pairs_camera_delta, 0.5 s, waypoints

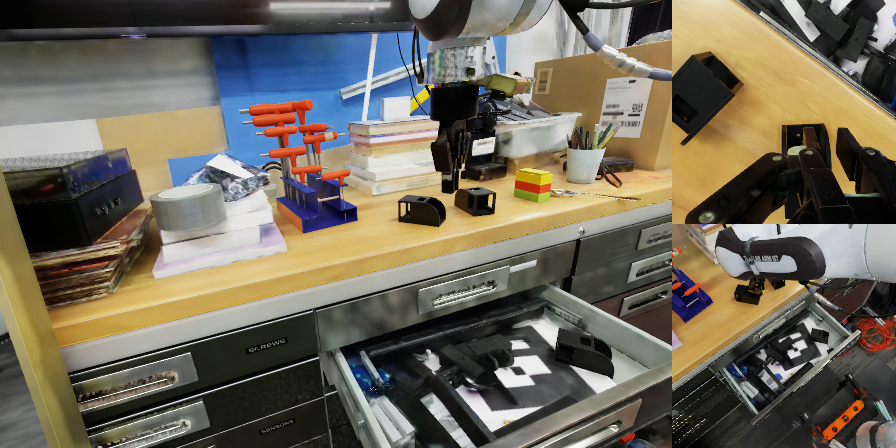R 206 -70 586, 10 93 36, -59 34 -73, 21. Camera 576, -8 -94 -34

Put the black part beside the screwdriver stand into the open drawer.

position x=-40 y=+2 z=+45 rotation rx=-1.1 ry=-2.8 rz=-0.2 grip=+67
